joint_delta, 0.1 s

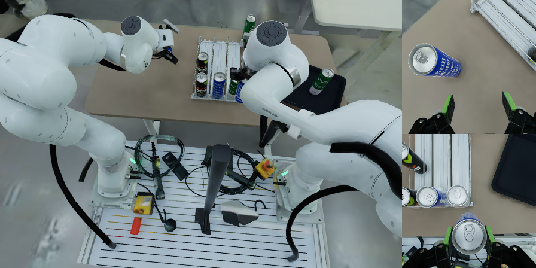R joints 19 -45 31 -148 7 121 44, 266 -117 214, 35 -1 -94, -1 -100 0, 54. L joints -20 -18 -1 -157 0 170 15, 476 229 99, 47 -17 -86, -55 -82 -14, 84. Camera -305 16 907, 43 3 -90, 8 -100 1

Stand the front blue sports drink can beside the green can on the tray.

R504461460461497498461459 L500500500500500500500501
